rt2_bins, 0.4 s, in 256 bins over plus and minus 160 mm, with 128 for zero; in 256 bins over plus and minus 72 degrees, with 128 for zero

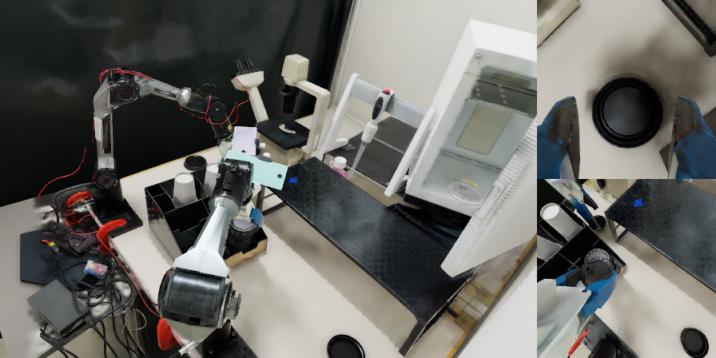R 196 -131 171, 48 34 -81, 57 -82 -1, 72. L 381 109 49, 31 -22 -93, -68 -73 -5, 102. Camera -299 -654 847, 59 54 -60, 74 -67 12

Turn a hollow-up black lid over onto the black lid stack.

0 146 159 124 122 135 133 130 122 134 107 131 134 129 67
